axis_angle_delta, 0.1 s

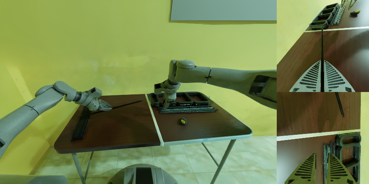R 414 -148 125, 42 2 -91, 91 1 42, 38. L 411 234 100, 50 -55 -66, -86 -42 -30, 7. Base. Camera -241 25 566, 89 1 -46, 1 -100 0

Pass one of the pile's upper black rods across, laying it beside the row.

right position: 0.2 1.0 0.8; rotation: -0.73 -0.33 0.60 1.1; gripper: 4.0
left position: 0.0 -2.5 -0.1; rotation: 0.12 -0.22 -0.97 5.1; gripper: 0.0
base: 0.0 0.0 0.0
